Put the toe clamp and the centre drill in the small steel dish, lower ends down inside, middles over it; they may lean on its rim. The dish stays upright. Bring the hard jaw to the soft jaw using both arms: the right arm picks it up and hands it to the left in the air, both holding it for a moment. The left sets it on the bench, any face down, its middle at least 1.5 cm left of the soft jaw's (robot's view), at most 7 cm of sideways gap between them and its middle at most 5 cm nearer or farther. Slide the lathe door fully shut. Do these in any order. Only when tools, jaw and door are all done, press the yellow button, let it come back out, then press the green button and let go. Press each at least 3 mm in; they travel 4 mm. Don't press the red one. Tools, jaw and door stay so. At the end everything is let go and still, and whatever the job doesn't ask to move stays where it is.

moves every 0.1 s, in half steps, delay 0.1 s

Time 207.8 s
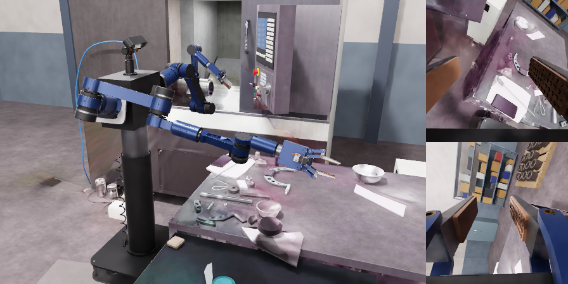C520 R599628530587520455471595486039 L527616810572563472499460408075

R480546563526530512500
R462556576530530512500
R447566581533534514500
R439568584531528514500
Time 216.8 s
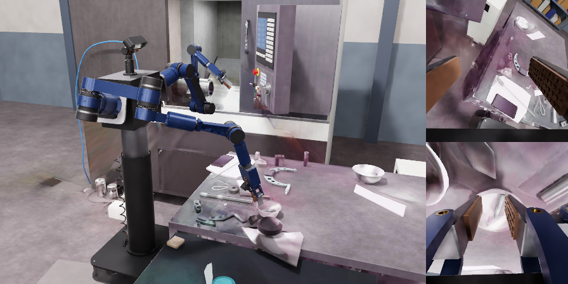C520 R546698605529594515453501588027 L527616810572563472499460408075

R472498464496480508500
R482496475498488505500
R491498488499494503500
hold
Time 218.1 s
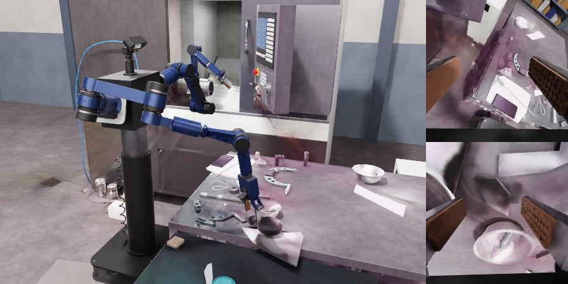C520 R540710598518598510449500586063 L527616810572563472499460408075

R502522506
R503520503
R501512504
R500504504
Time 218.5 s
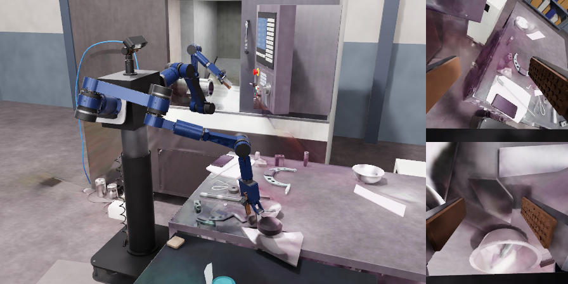C520 R542714598518598510449501586063 L527616810572563472499460408075

hold
hold
hold
R498500501500500500460
R497502503500500500460
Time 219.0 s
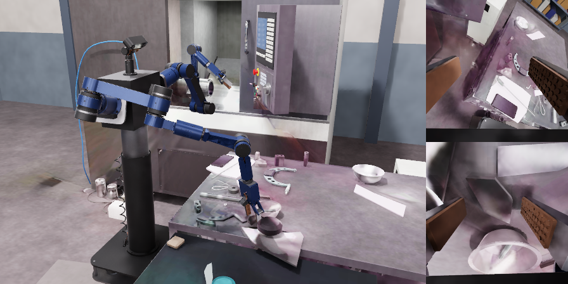C520 R541715599518598510448501586057 L527616810572563472499460408075

R498502501500500500460
R500500500500500500463
R500500500500500500463
R502502499499500498463
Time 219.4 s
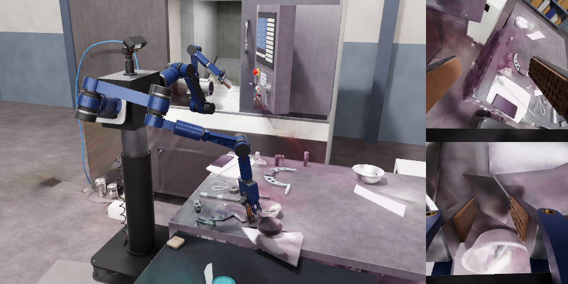C520 R541715600517598510448500585038 L527616810572563472499460408075

hold
hold
hold
hold
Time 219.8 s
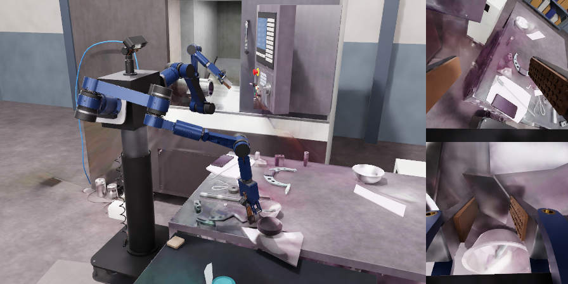C520 R541715600518598510448501585038 L527616810572563472499460408075

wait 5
R499484498
R497468497
R494440496502502499490
R495412493
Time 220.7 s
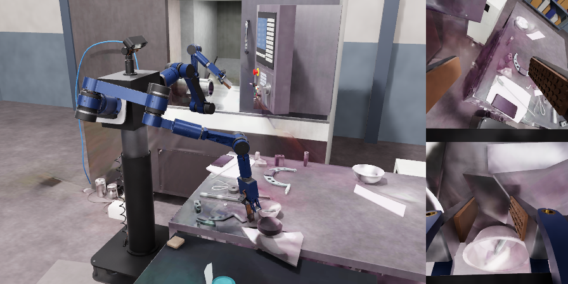C520 R540711601518598511448500586038 L527616810572563472499460408075

R538434516505516485490
R579466546509530473490
R576490551510526475490
R570502551511524479490
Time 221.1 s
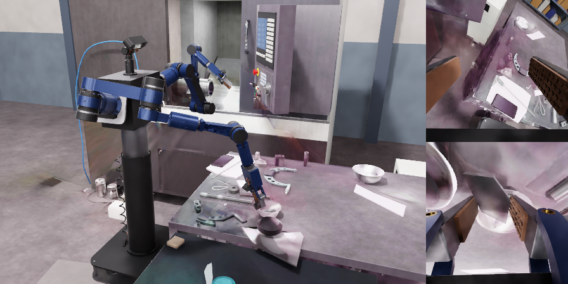C520 R551699605532594512463501593038 L527616810572563472499460408075

R548506538507518485490
R531504527503510490490
R515502512500504496490
R504500505
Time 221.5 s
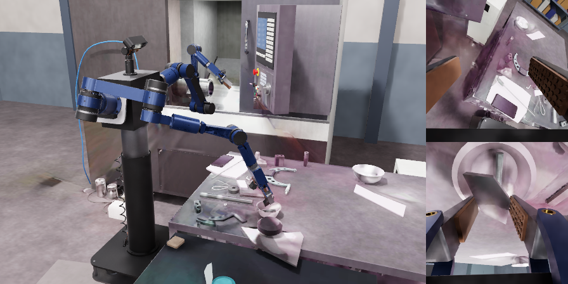C520 R560700613543590512474500597038 L527616810572563472499460408075

hold
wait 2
R506514498
R509528497
R504532500
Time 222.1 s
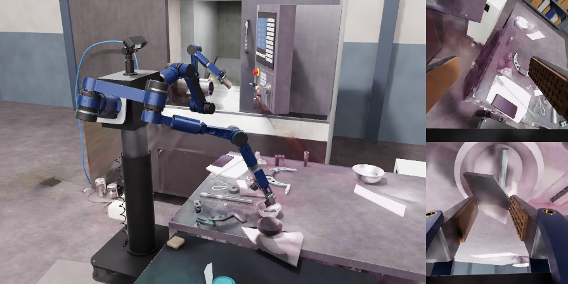C520 R562701612544589511474501597038 L527616810572563472499460408075

R503532501
R501530502
R499526503
R500514500
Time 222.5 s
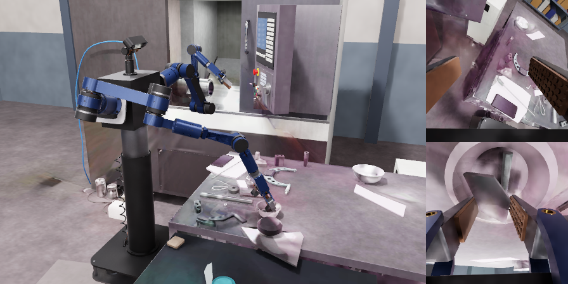C520 R562708612543589511474501597038 L527616810572563472499460408075

R500502500
hold
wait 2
R501500502500500500514
R500498500500500500511
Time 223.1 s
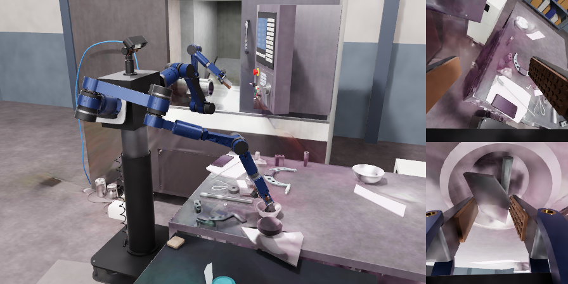C520 R562709612543590511474500597038 L527616810572563472499460408075

R498498501500500500510
hold
R493484498
R489468498
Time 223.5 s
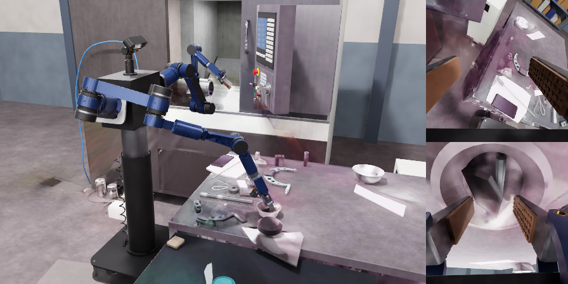C520 R561709613543590512474500597047 L527616810572563472499460408075

R474450493500494500500
R459438492500490500500
R428458490500472500500
R401484496500452500500
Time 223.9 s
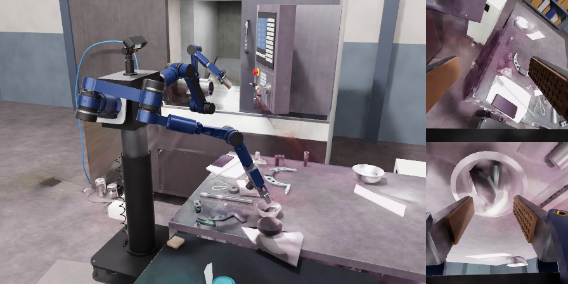C520 R554699613542589516465500594047 L527616810572563472499460408075

R397494493498452501500
R400498494498452501500
R401500496501452502500
R401500496501454502500
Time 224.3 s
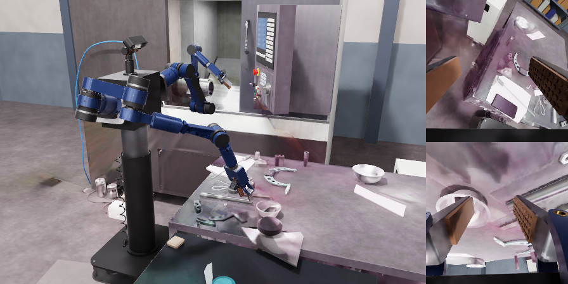C520 R532697614533590530432501573047 L527616810572563472499460408075

R399498499498452501500
R397498499498450501500
R391500499499448503500
R383500500499446503500
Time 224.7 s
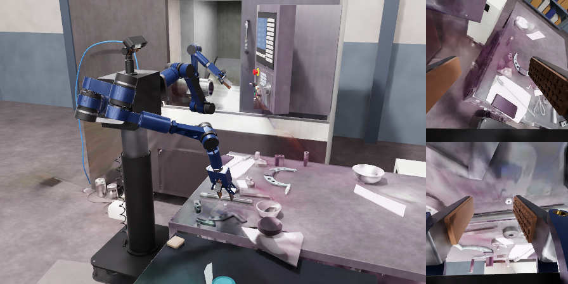C520 R509697614518590539408501540047 L527616810572563472499460408075

R391500499500448500500
R397500499498450501500
R425500500498464501500
R453500500500478500500
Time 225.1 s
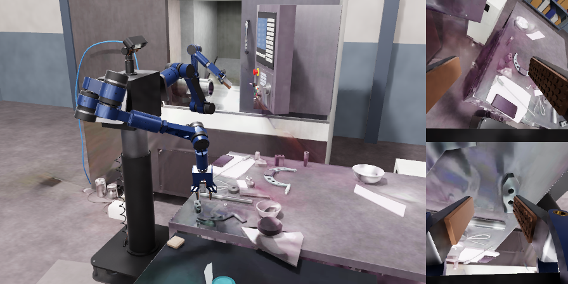C520 R487698614501591542400500502047 L527616810572563472499460408075

R475500501501490502500
R494500500
R497500499
hold
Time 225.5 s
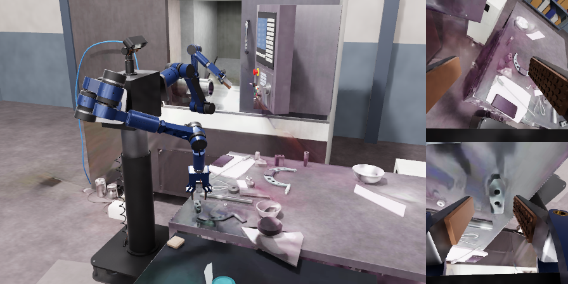C520 R482698614498591542400500495047 L527616810572563472499460408075

hold
R494526513
R493552526500498500500
R489558529
R491556529498498501500
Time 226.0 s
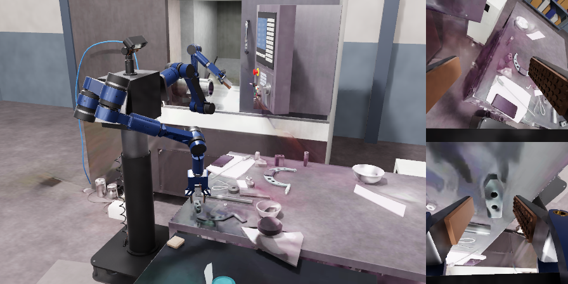C520 R481704617497591542400499494047 L527616810572563472499460408075

R493542522
R495530515
R498516507
R499504503
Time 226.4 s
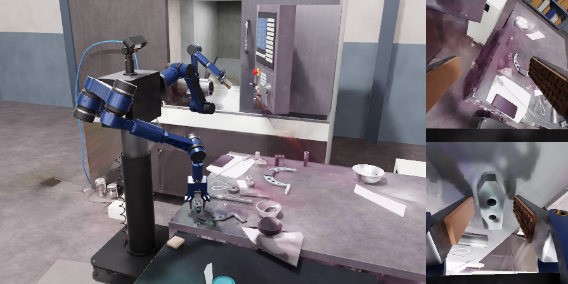C520 R480712621496591542400499493047 L527616810572563472499460408075

hold
hold
R501500504500500500460 L499504492499498503480
R505502507500500500460 L499508485498496505480
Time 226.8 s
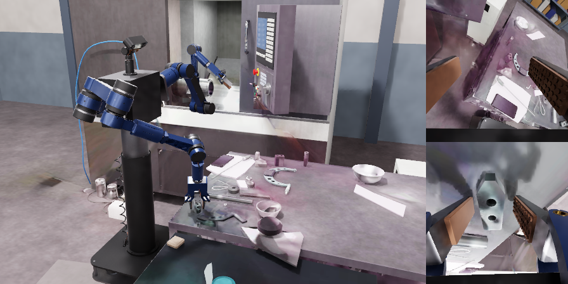C520 R480713621496591542400499493041 L527616809572563471499459409072

R501502504500500500466 L496516482501496508486
R500500500500500500471 L496518478499496509500
R500500500500500500471 L495526468499494513500
R500500500500500500471 L493530458498490518500
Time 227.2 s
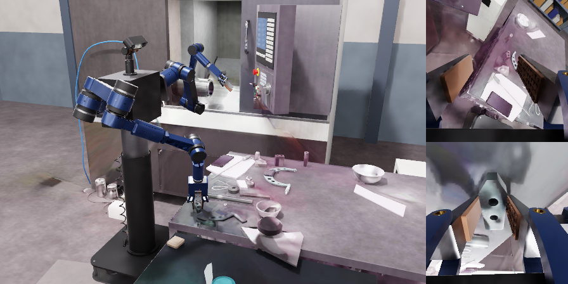C520 R480713622497591542400499493030 L527618804570566472505456410053

R500484500 L491538452499490520500
R500466500 L493540445499490520500
R502444506 L492538443499490520500
R507430506 L491538441499490522500
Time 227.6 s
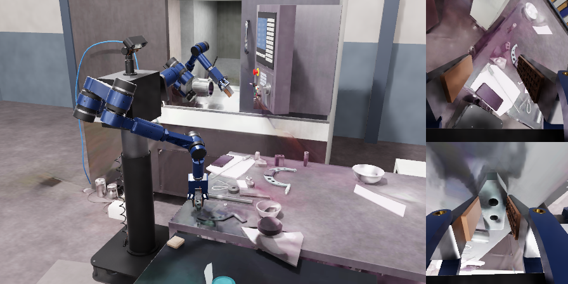C520 R481708622497591542400499493030 L526624792562574475519454413053

R520434531502506499490 L491540435498490522500
R532440552502512499490 L492542431498490522500
R537462567499512498490 L492544426496488523500
R542480578499514498490 L489546419494488525500
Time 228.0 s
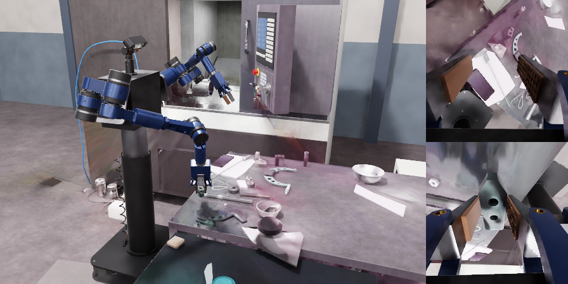C520 R485695629499591542400499501030 L525632777552582477536455419053

R540486581500514500490 L488550410494486530500
R540488581500512500490 L489554402492484531500
R541490583500514500490 L487558396493482532500
R539490584500514500490 L487560394493482532500
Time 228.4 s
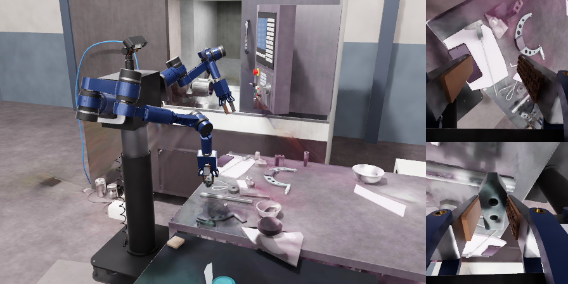C520 R494693647504591542401498512030 L524642756536590476556459428053

R539488584499512498490 L486560392491482533500
R541488583499514498490 L486560392492482535500
R539490582500514500490 L489558393491482533500
R538490580500512500490 L489558393489480534500
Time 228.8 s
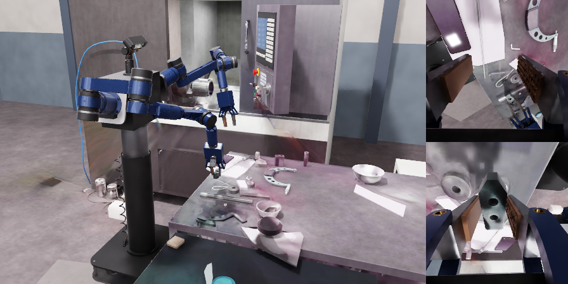C520 R503690664509591540403499525030 L521655732515595473576471441053

R534490569500510500490 L487558394489480534500
R526492559500510500490 L486558392491480533500
R520494542500508500490 L489554400493480532500
R513496529 L488552409492482531500
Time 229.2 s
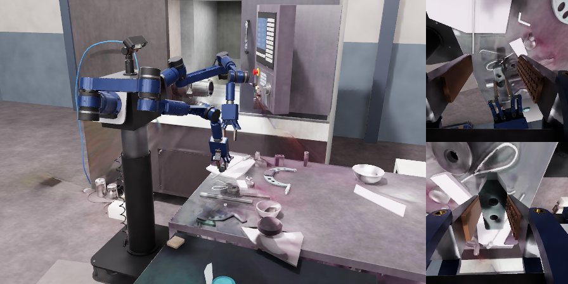C520 R510689678512591539406499533030 L519666709496594466589488456053

R506498515 L490538433493488522500
R500500504 L493526458497492514500
L496512478498496507500
L498504494
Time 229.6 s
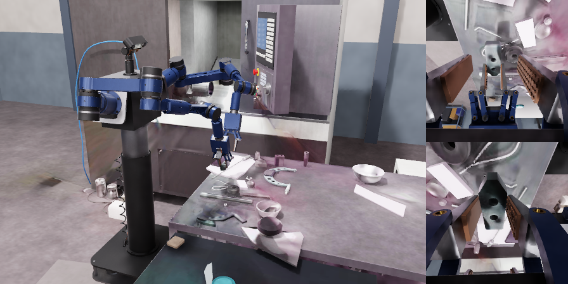C520 R511688681513591539406499533030 L518673696486591461594500465053

hold
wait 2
L493524492
L485548482
L484554480
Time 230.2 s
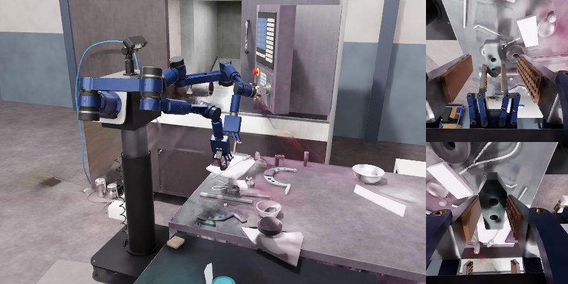C520 R511688681513591539406499533030 L517677694485591460594500465053

L486552480
L490540484
L492528490
L496514495
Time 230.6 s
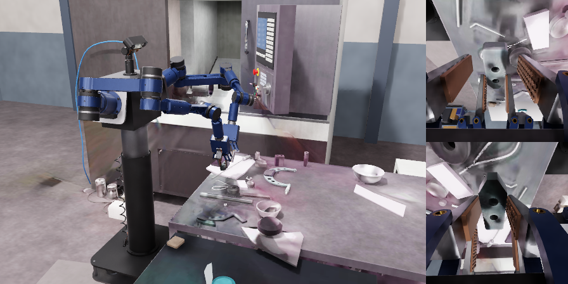C520 R511688681513591539406499533030 L515686690485591460594500465053

L497504499
hold
hold
L501500502500498500460
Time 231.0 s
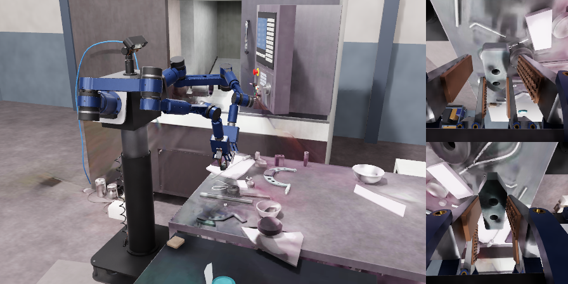C520 R511688681513591539406499533030 L514687690485591461594500465053

L501500502500498500460
L503500501500500500460
L500500500500500500471
L500500500500500500471
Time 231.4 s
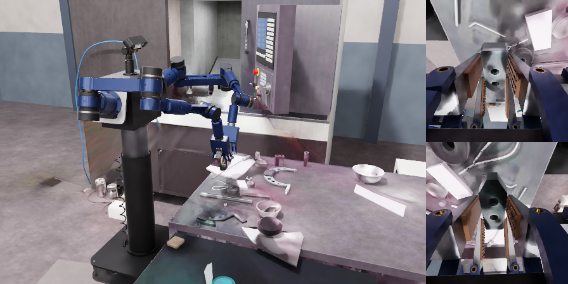C520 R511688681513591539406499534030 L514688690485591460594500465030

L501500502500500500471
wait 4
R500498500500502500519
R500498500500502500519
R502498499500500500517
R499498498500500500505
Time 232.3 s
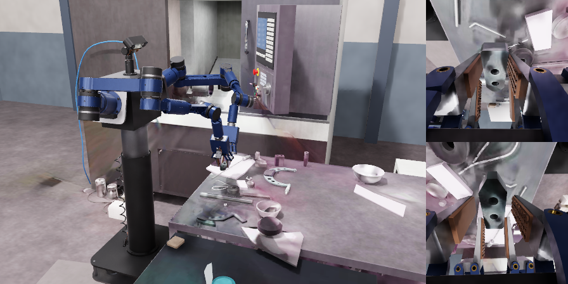C520 R511688681513591539406499534045 L514688690485591460594500465030

R495472487 L512500521500496500490
R492448477 L523500545
R481432449 L556498558500476500490
R467424427 L581496564500456500490
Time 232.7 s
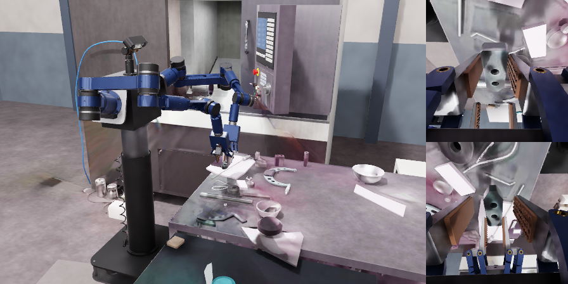C520 R510681677513591540406499534047 L518688696487591460595500470030

R455446406 L596496565499450498490
R446472392 L602496563499444498490
R446482394 L604494562502442499490
R448484400 L604494562502444499490
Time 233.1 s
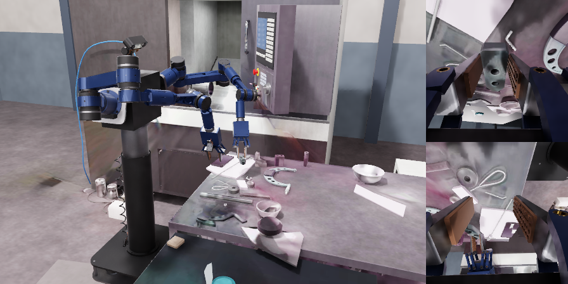C520 R499670658514591540406500533047 L539687709504591458599500511030

R462488426 L601494561500444500490
R476492451 L601494561500442500490
R489496476 L595494555499448498490
R499498492 L584496550499454498490
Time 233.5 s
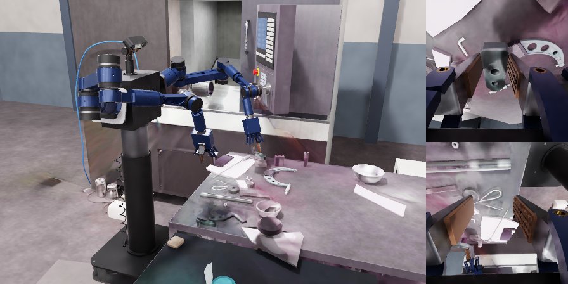C520 R492668644514591540406500534047 L560686722521591464585501552030

R500500500 L561496537500466500490
L541496523500478500490
L521498510500490500490
L504500500
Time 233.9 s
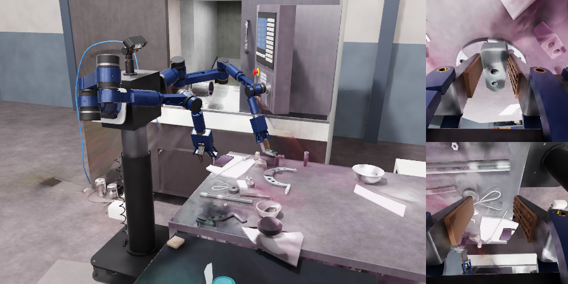C520 R492668644514591540406500534047 L573686730529591470570500571030

hold
hold
L513502523500494500490
L525504546500486500490
L540506573500480500490
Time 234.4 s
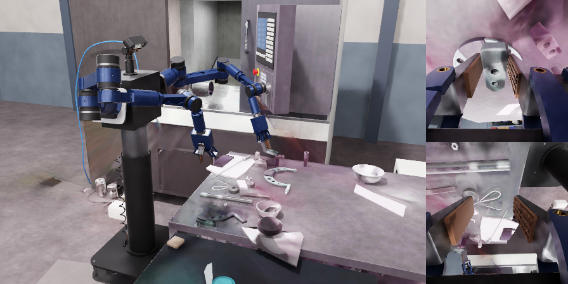C520 R492668644514591540406500534047 L574686732530591471568500573030

L548508591502474499490
L554510602502472499490
L557510603500472500490
L546534585500476500490
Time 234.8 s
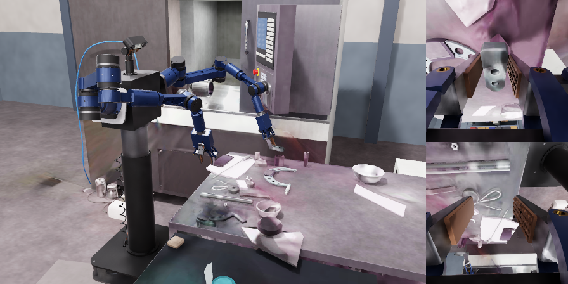C520 R492668644514591540406500534047 L585687752535591478553500585030

L532558563500482500490
L515574535500492500490
L502582510
L496570501
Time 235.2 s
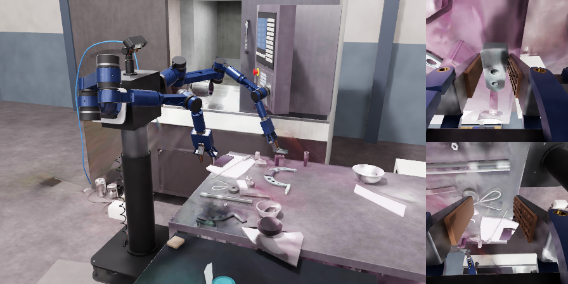C520 R492668644514591540406500534047 L592700763538591482543500590030

L496556501
L498538501
L498526501
L500512500
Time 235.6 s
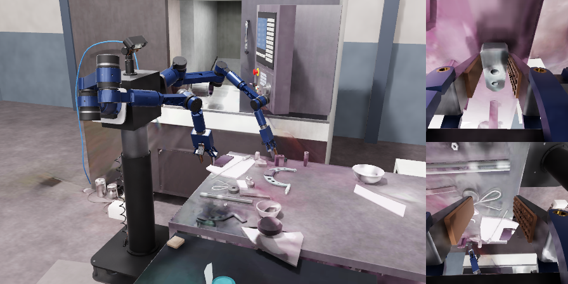C520 R492668644514591540406500534047 L591710764538591482543500590030

hold
hold
hold
L500500500500500500516
L500498500500498500516
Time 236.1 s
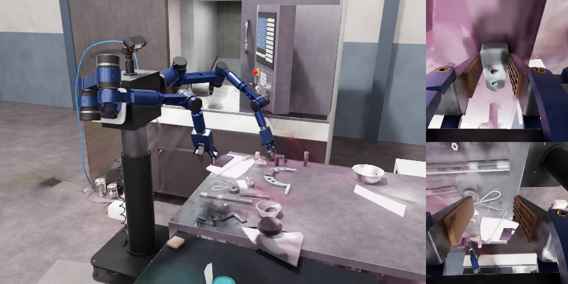C520 R492668644514591540406500534047 L591711764538591482543500590030

L500498500500500500514
L500498500500500500505
L491474505
L483446506
